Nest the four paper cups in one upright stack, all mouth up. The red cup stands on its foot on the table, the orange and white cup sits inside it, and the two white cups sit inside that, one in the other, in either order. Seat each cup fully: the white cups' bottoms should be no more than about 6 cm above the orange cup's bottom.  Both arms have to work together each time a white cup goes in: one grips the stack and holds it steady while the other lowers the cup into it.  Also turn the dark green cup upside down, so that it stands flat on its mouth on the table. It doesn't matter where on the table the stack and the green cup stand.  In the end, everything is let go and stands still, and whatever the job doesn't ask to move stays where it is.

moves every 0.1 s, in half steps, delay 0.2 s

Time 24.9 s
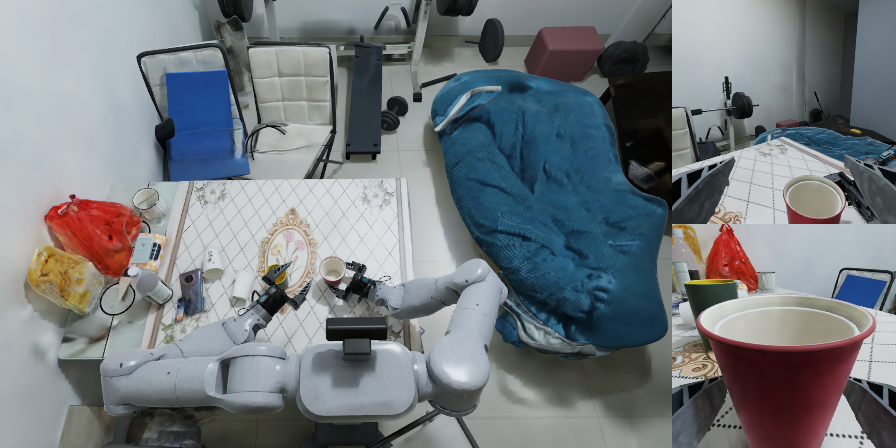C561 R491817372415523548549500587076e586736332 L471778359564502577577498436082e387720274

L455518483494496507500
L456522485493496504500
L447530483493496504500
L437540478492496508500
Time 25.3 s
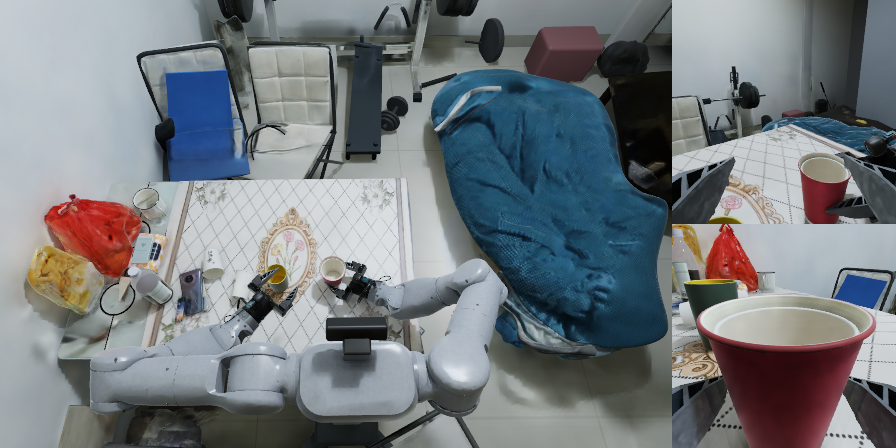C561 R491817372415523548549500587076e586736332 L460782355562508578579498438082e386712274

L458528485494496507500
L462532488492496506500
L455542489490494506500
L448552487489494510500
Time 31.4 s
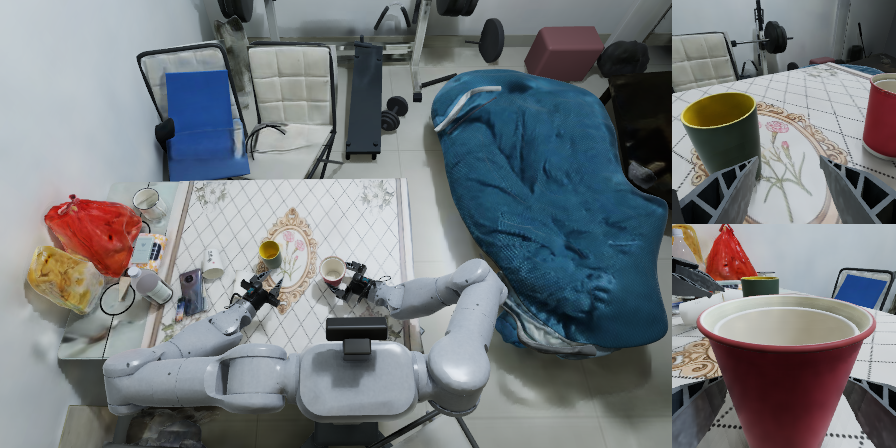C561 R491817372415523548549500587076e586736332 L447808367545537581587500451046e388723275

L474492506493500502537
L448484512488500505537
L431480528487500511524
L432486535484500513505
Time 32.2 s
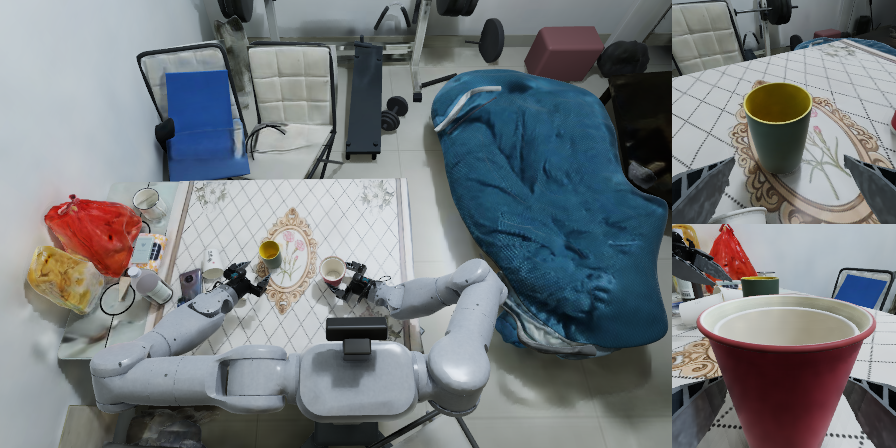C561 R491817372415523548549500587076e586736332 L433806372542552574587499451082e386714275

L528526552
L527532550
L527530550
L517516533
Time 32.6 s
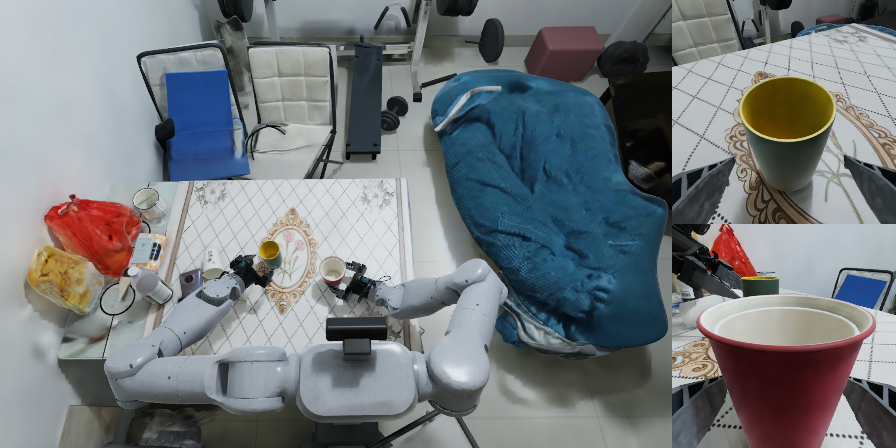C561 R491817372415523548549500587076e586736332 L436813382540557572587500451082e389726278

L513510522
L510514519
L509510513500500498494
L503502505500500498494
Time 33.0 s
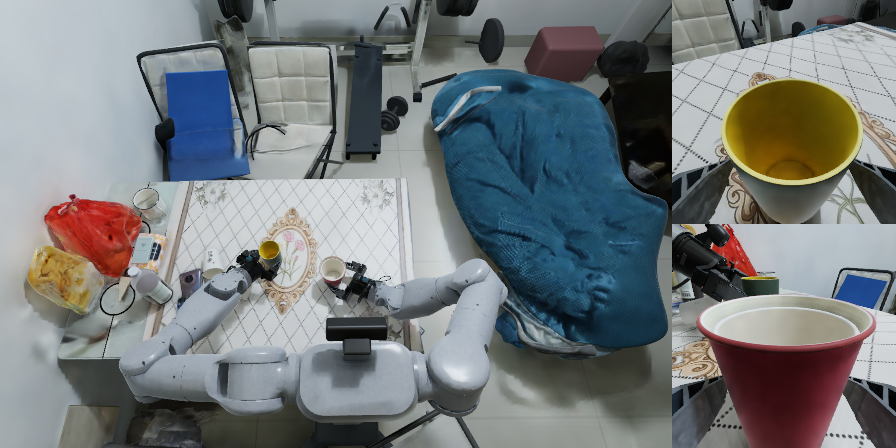C561 R491817372415523548549500587076e586736332 L440817388540556572587500451082e392734281

L498500501500500500488
L500500502500500500488
L500500502500500500488
L500500500500500500488
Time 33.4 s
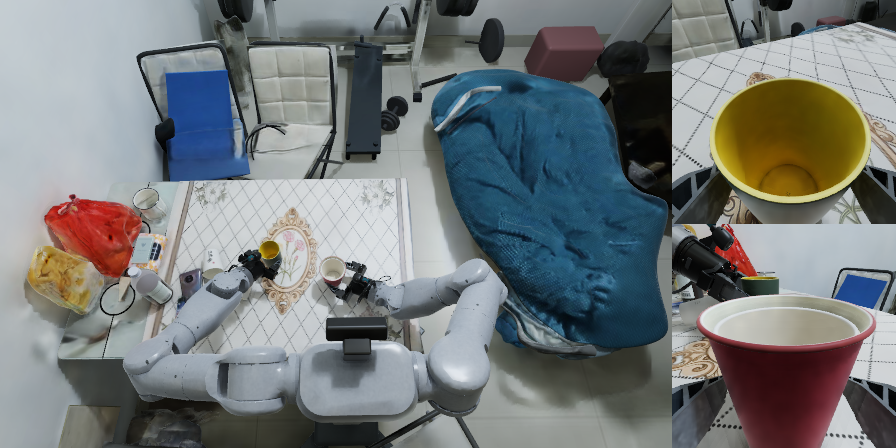C561 R491817372415523548549500587076e586736332 L440818389541556572587500451070e393736282

L500500500500500500488
L500500500500500500494
L500500500500500500494
L500486500500500500494
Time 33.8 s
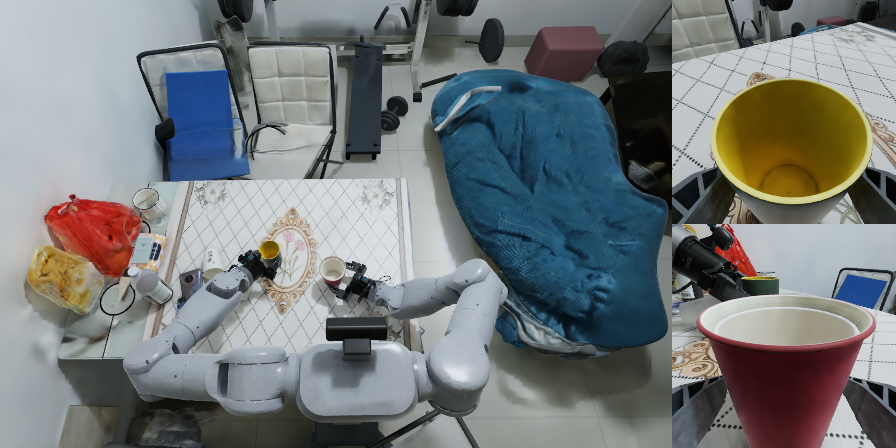C561 R491817372415523548549500587076e586736332 L440818389541556572587500451066e392736282

L500474500500500500504
L498456501
L497446503
L499464504
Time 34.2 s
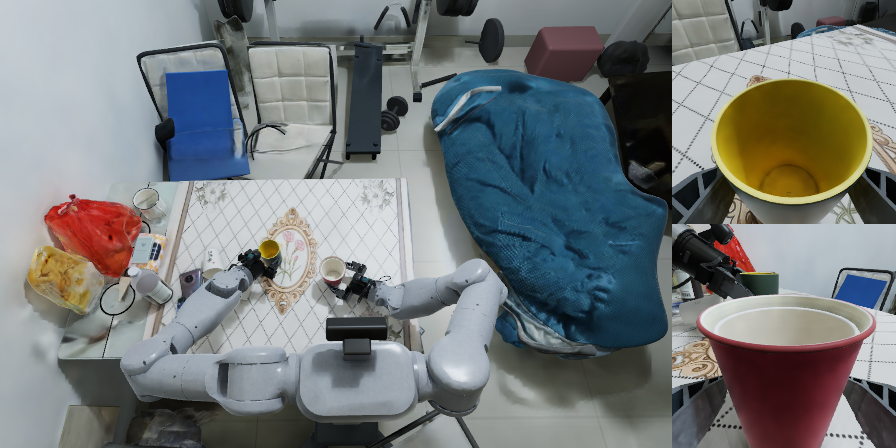C561 R491817372415523548549500587076e586736332 L441815388541556572587499451066e392734282

L499484504
hold
hold
hold
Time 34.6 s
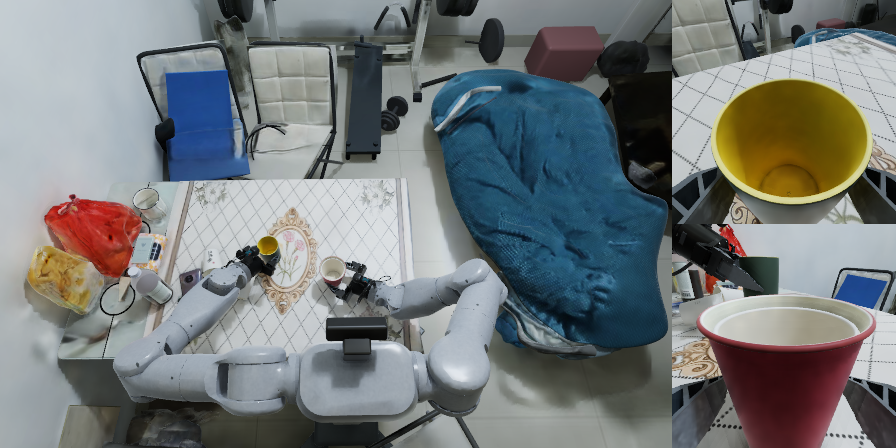C561 R491817372415523548549500587076e586736332 L440809389541556572587500451066e390730281

L495500505496504507500
L490500508492506516500
L481498518490508524500
L478496521487510528500
L475496527486512530500
L474496529486512530500
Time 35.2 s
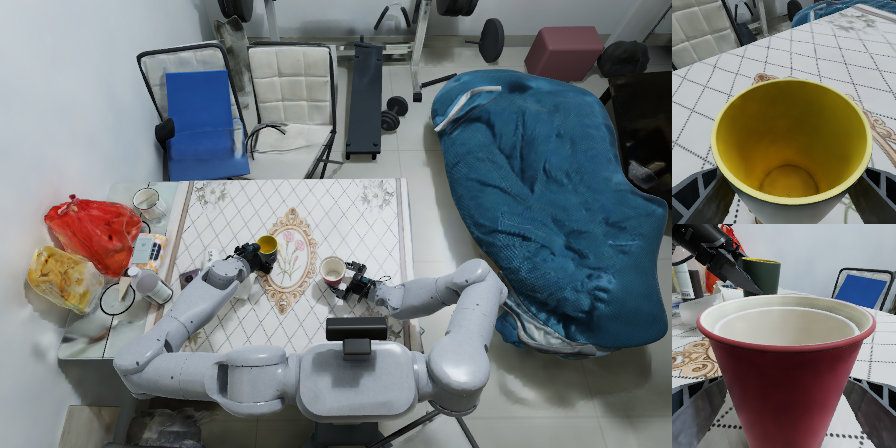C561 R491817372415523548549500587076e586736332 L437810390535567565584507447066e391730283

L472498530485510529500
L472498530485510529500
L473500533486512530500
L474502531486512530500
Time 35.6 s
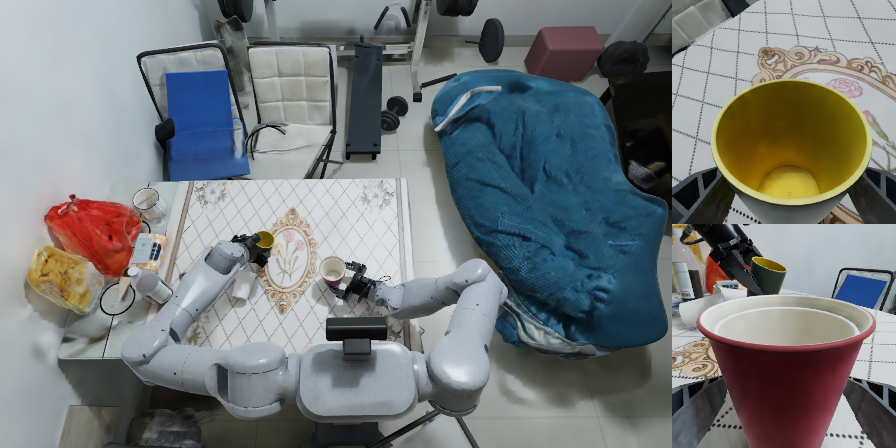C561 R491817372415523548549500587076e586736332 L431811394524581553576518438066e393732290

L474504531485510529500
L474504531485510529500
L476504529486512530500
L475506525486512530500
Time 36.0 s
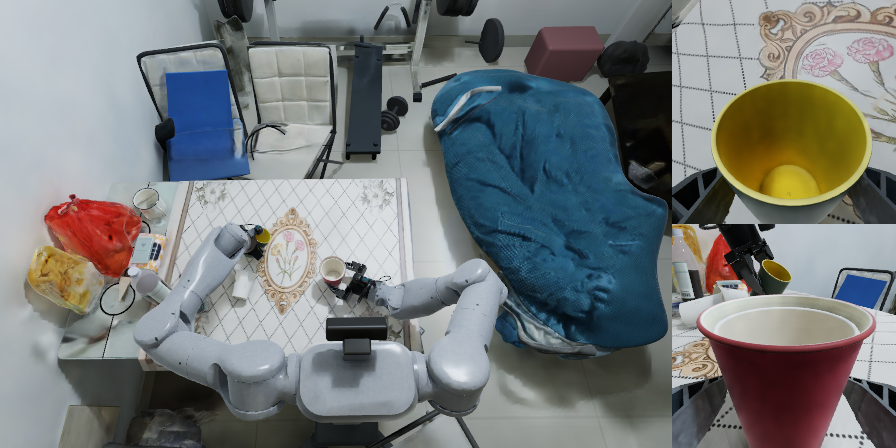C561 R491817372415523548549500587076e586736332 L424813398508591541566526429066e397733301

L478508523485512529500
L478508523484512531500
L482510522484512531500
L483512518484512531500
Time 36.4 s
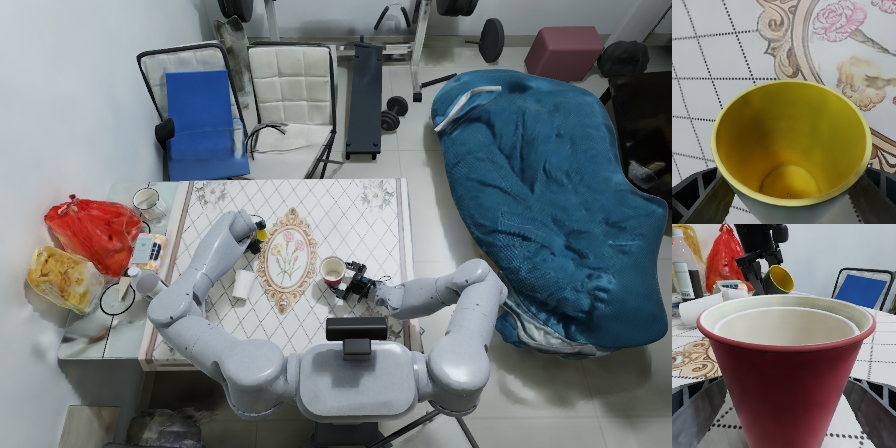C561 R491817372415523548549500587076e586736332 L419815402491595530553530421066e403731312

L485512517484510531500
L486512515484510531500
L491512512484512531500
L491512510484512531500
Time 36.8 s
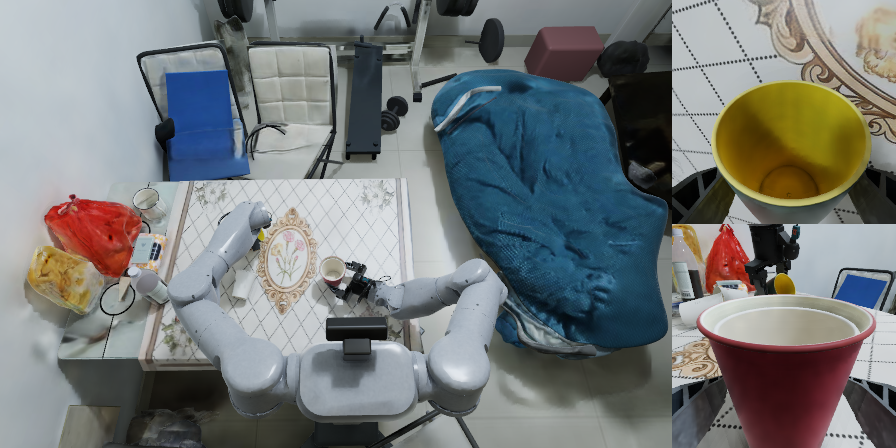C561 R491817372415523548549500587076e586736332 L415817405474594521541531414067e410730322

L498508508491508520500
L498508508491508518500
L493508504488508522500
L499508504489508520500
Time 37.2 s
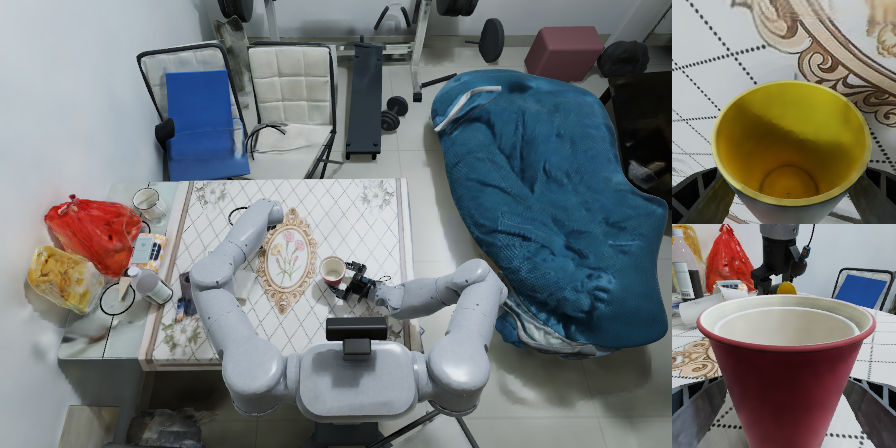C561 R491817372415523548549500587076e586736332 L413820407457589514528528408067e422730331

L501506504493506513500
L499508504496504509500
L498510501496502509500
L500508498497502505514
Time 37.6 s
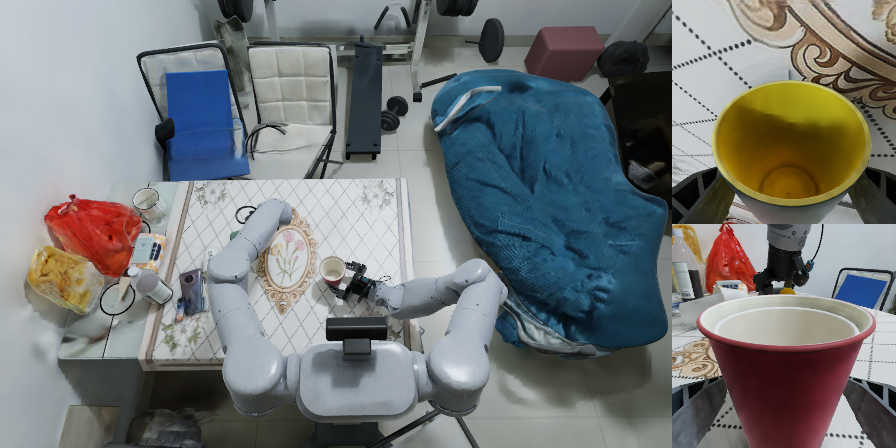C561 R491817372415523548549500587076e586736332 L413822407447584511521525405067e430731335

L500502500500502502509
hold
hold
hold
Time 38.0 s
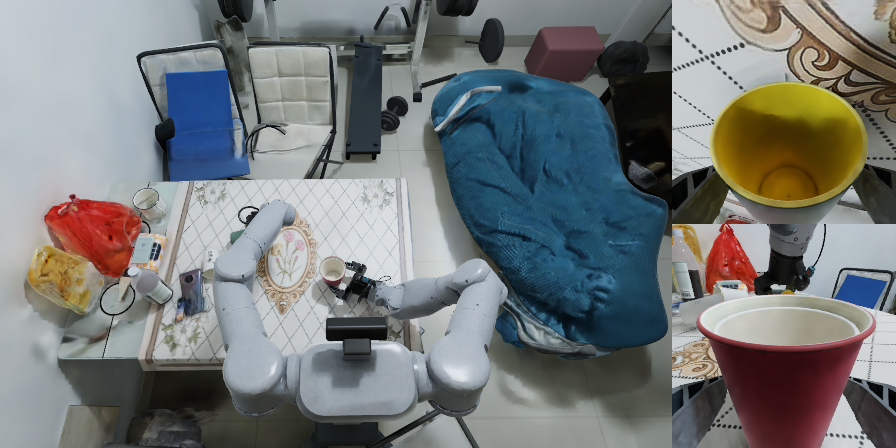C561 R491817372415523548549500587076e586736332 L413823407445583510519524405077e432732335

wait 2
L500500500502502490500
L500502500504504483500
L498500500505506472500
L502500500507508465500
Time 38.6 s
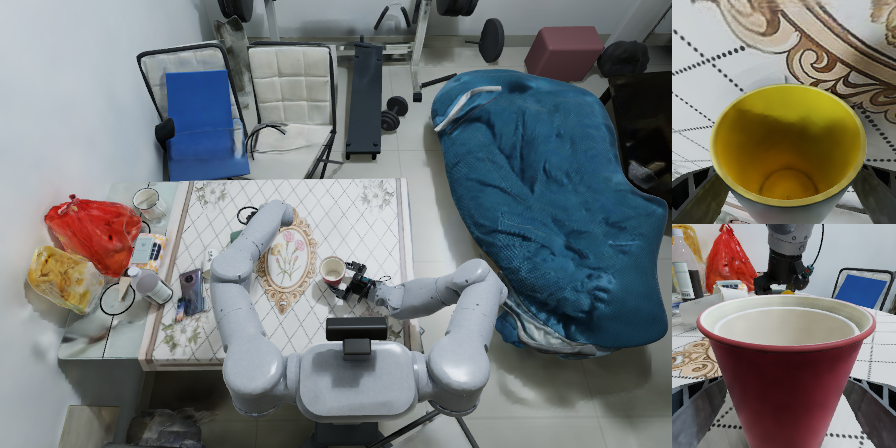C561 R491817372415523548549500587076e586736332 L413823407449585512518525405076e429732334

L498500500507506463500
L497502497507506465500
L499500498507508465500
L499500498507508465500
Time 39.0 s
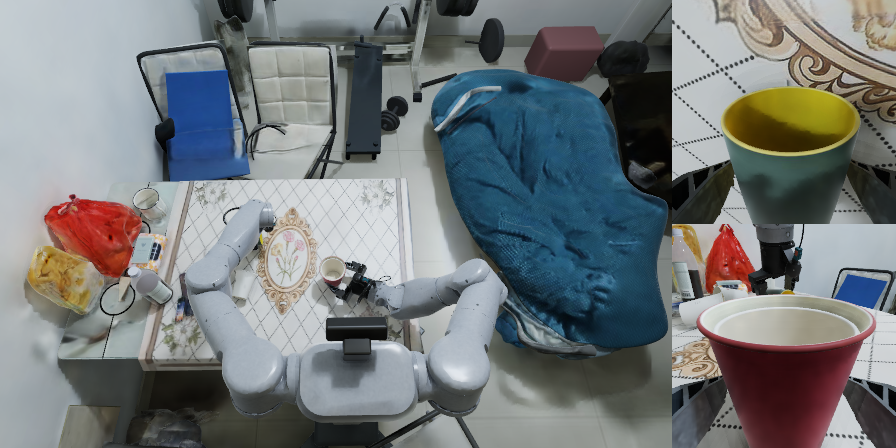C561 R491817372415523548549500587076e586736332 L414823408468593518519524405076e419730329

L497500497507508465500
L497502497507508465500
L494502499507506465500
L494502499507506465500
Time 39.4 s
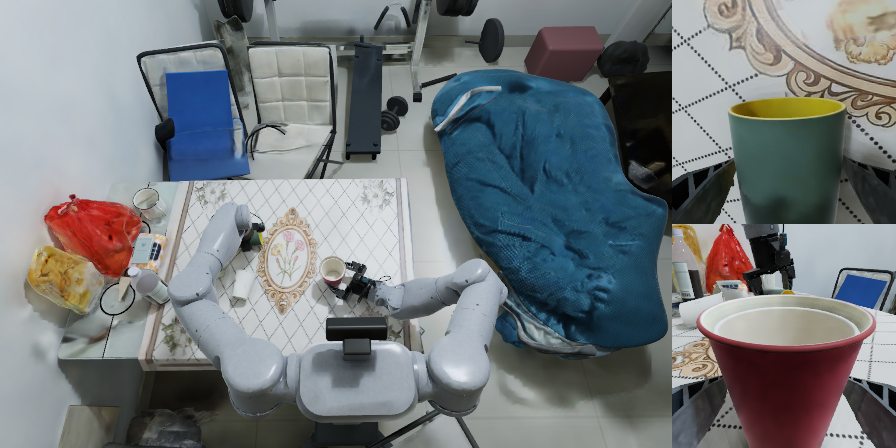C561 R491817372415523548549500587076e586736332 L415823408499597524518524405076e410730322

L494502499506506467500
L494502499506506467500
L496502499505504472500
L498504500503502480500
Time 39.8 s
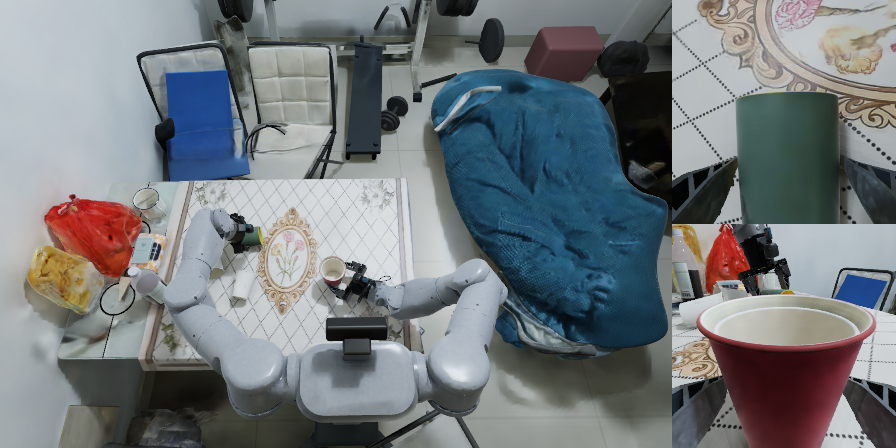C561 R491817372415523548549500587076e586736332 L415823408522593528518525405076e408731319

L502504500500502490500
hold
hold
hold
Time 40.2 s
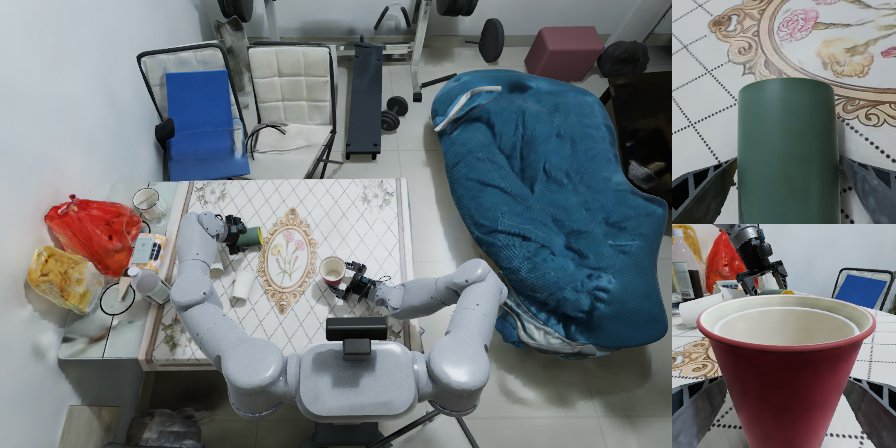C561 R491817372415523548549500587076e586736332 L414823408536588530519524405076e411734321

hold
L502498500500500500494
L500498500500500500494
L500498500500500500488
L498500500500498500488
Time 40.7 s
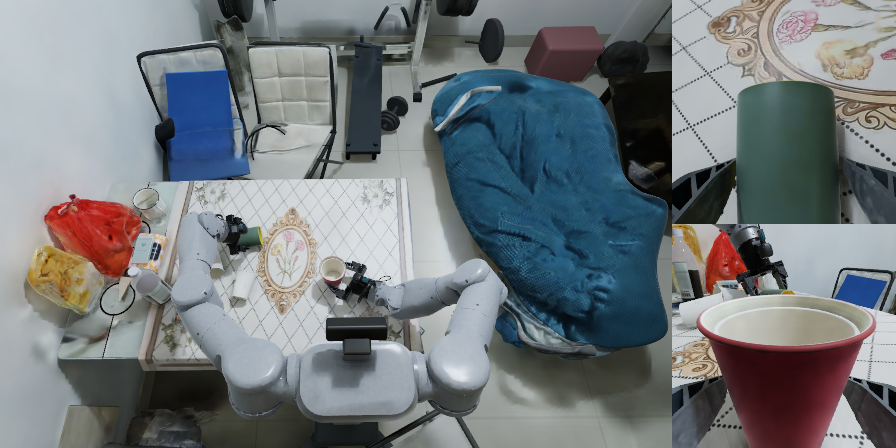C561 R491817372415523548549500587076e586736332 L415823408536588529519524405072e412734321

L498500500500498500488
L500500500500500500494
L500500502500500500494
L495482503501502504494
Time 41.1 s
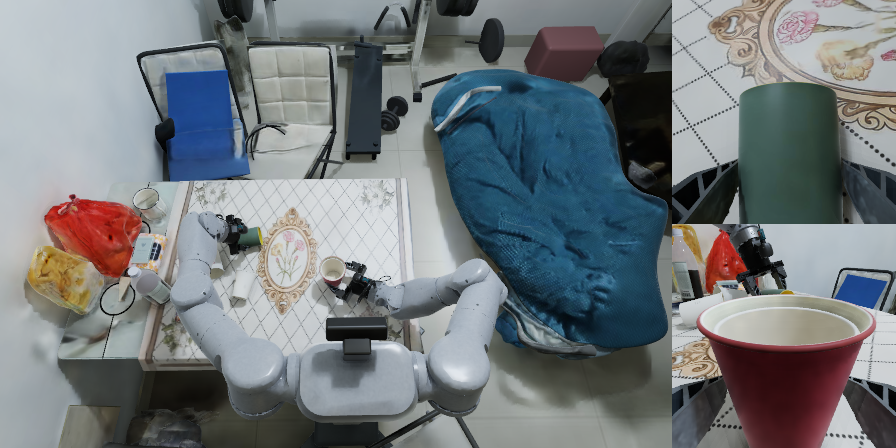C561 R491817372415523548549500587076e586736332 L415823408536588529519524405066e411734321

L492464506502504509504
L487458509505508520500
L485466511509512531500
L486472513508516535500
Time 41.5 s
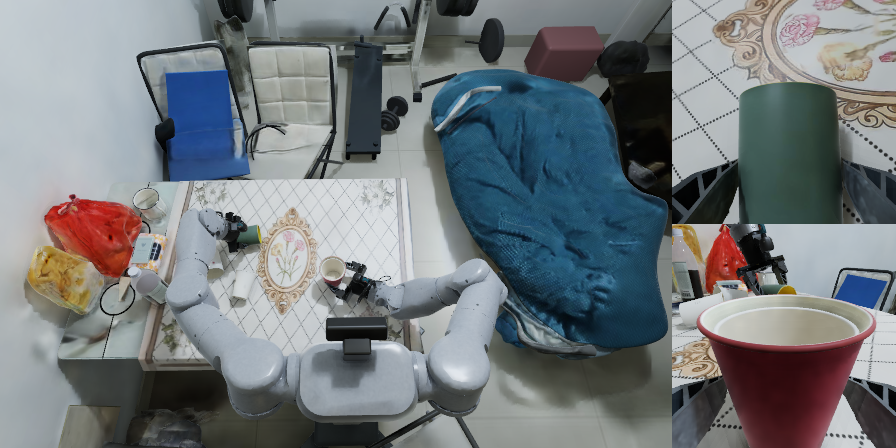C561 R491817372415523548549500587076e586736332 L414819409532590529516526405066e409731320

L484474515508514535500
L483476518508514533500
L481478518508514533500
L479482519508514535500
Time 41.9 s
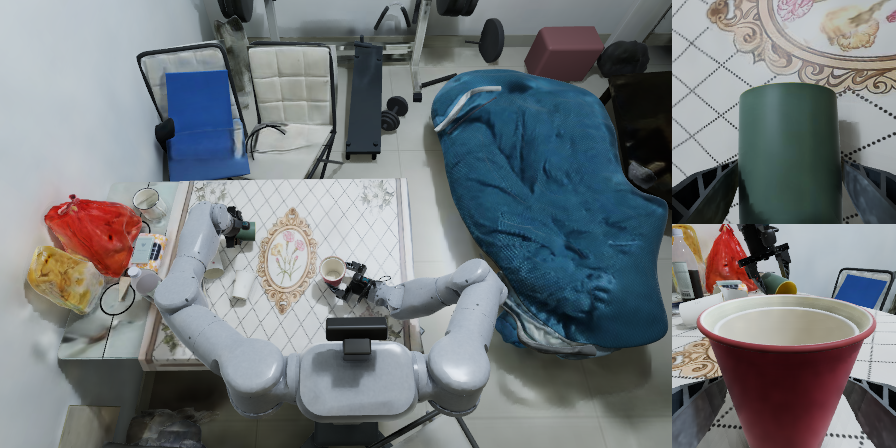C561 R491817372415523548549500587076e586736332 L410815411514594532502532405066e405727318

L481484520508514535500
L481488520508514535500
L483492520508516533500
L483494520508516533500
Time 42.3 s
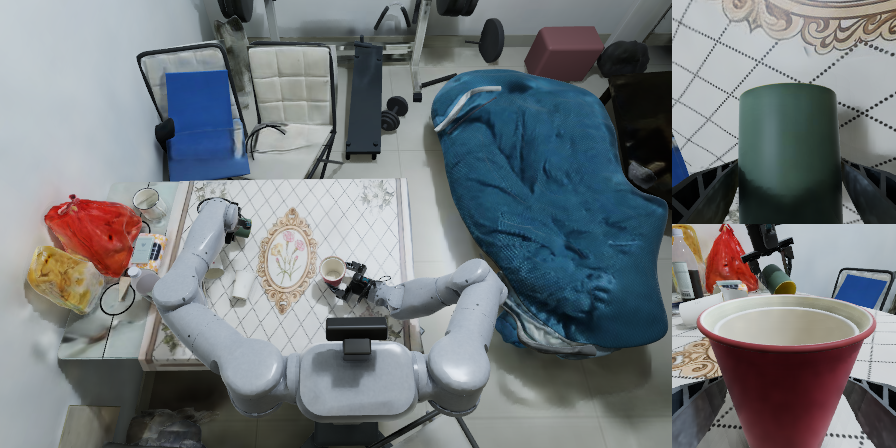C561 R491817372415523548549500587076e586736332 L405811415491592537482535408066e405724319

L481496518508514535500
L485498519508514535500
L485502517508514535500
L485504517508514535500
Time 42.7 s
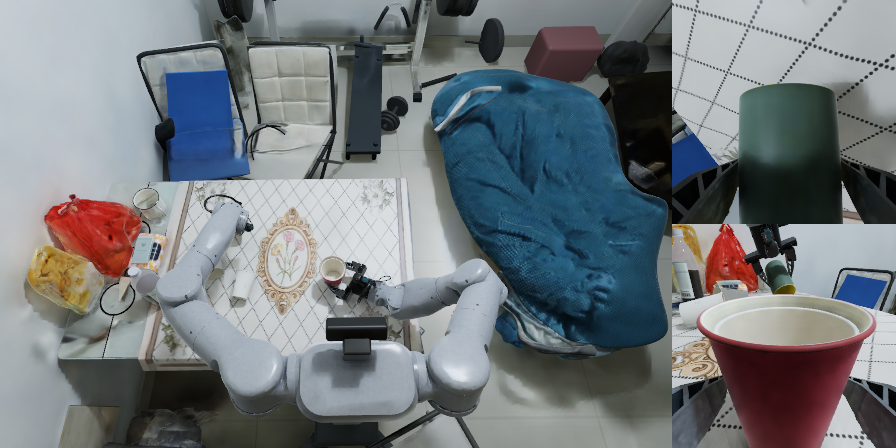C561 R491817372415523548549500587076e586736332 L400810419473585544464534413066e406724320

L488506516506514534500
L489508512506514534500
L487510511508514535500
L489514510506514534500
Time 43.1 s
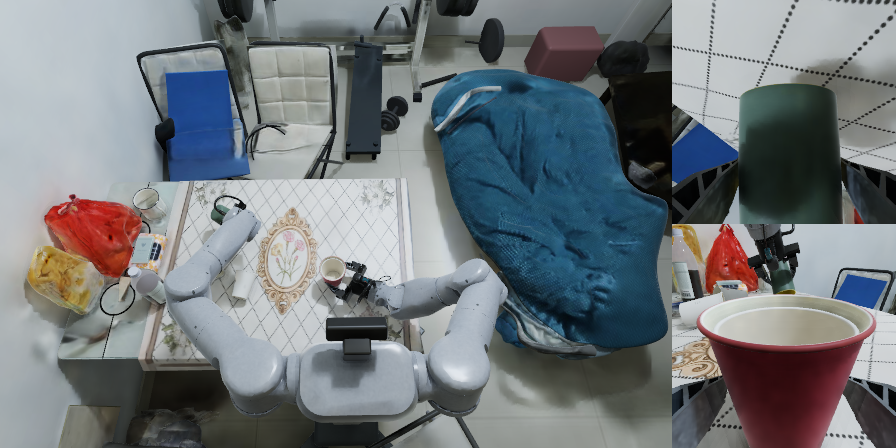C561 R491817372415523548549500587076e586736332 L397810422459575551449528418066e409725322

L492516508506514534500
L494514507508514535500
L493516504506514534500
L495518503506514534500
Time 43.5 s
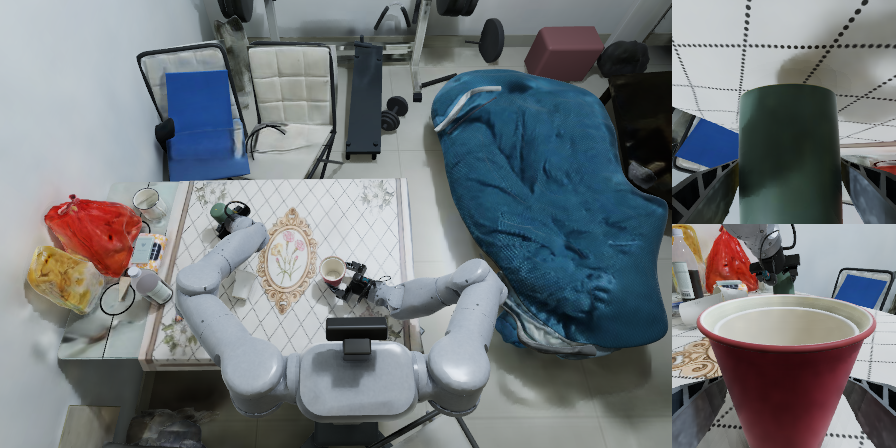C561 R491817372415523548549500587076e586736332 L394811425447560560436518425066e413728325

L498516501506512532500
L500514498503508521500
L500512500501504511500
L498510501500502506500
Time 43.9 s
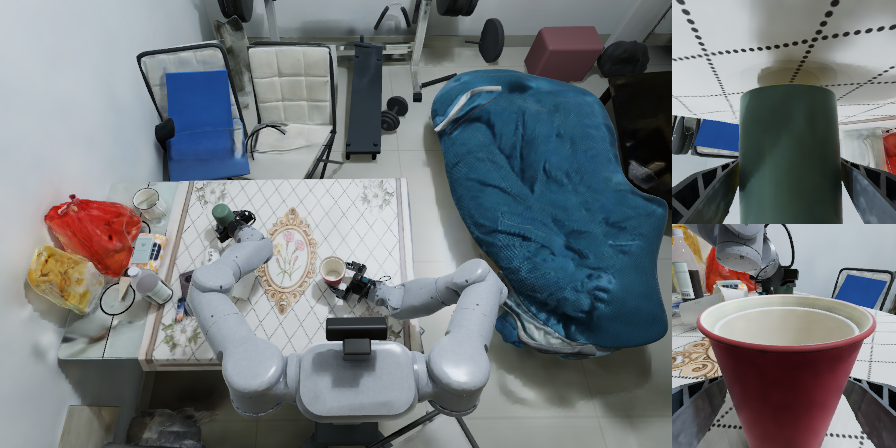C561 R491817372415523548549500587076e586736332 L393814426440541568426504433066e418734327

L500512500500504506500
L500512500501504504500
L498508500
hold
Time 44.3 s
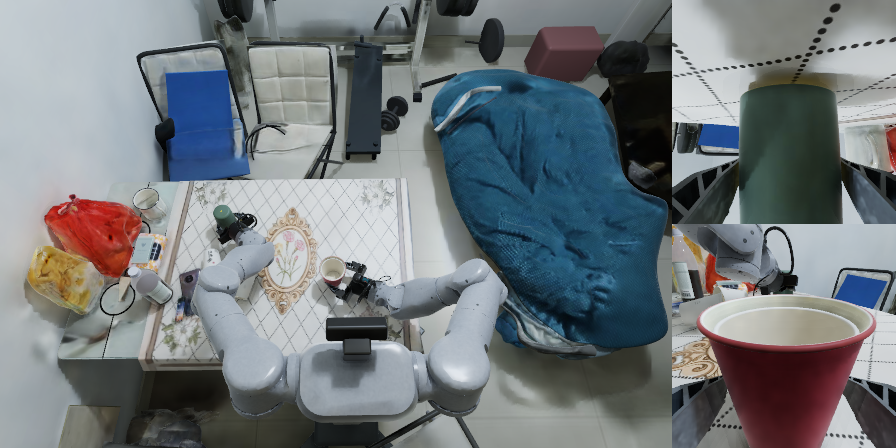C561 R491817372415523548549500587076e586736332 L392816426440538570424500434066e421737327

hold
hold
hold
L502500500500500502517
L500500500500500502517
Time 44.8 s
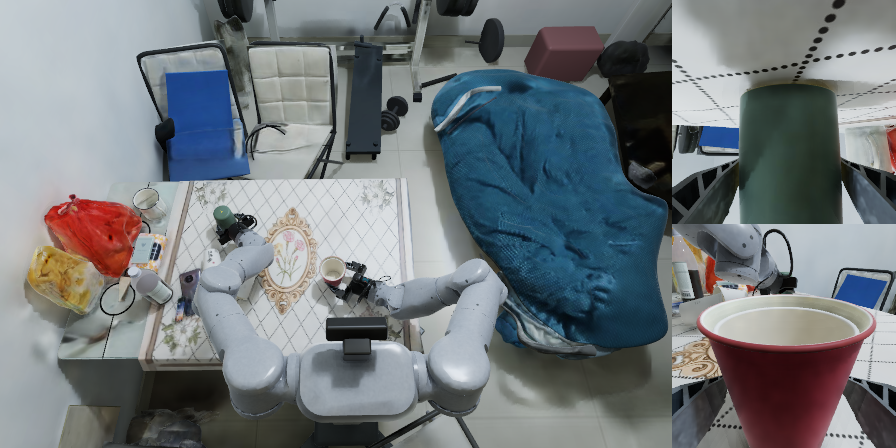C561 R491817372415523548549500587076e586736332 L392816426440538570424500435066e421737327

L500500500500500500511
hold
hold
hold
